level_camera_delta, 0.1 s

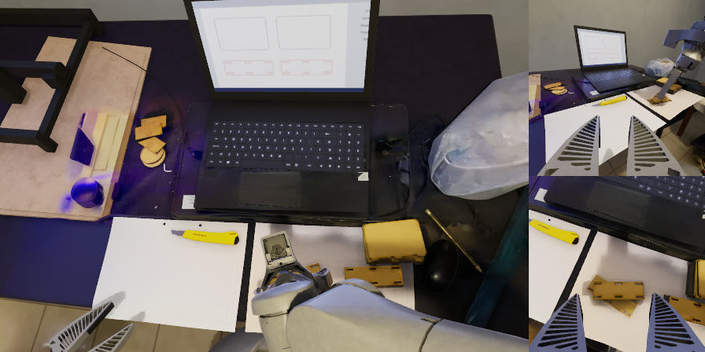R -61 763 134, -7 95 29, 97 -1 25, 115. L -369 716 70, 62 33 72, 77 -5 -64, 50. Camera 812, -13 90 42, 99 15 0

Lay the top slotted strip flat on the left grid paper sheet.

R505503498500500500501 L500500500500500500501
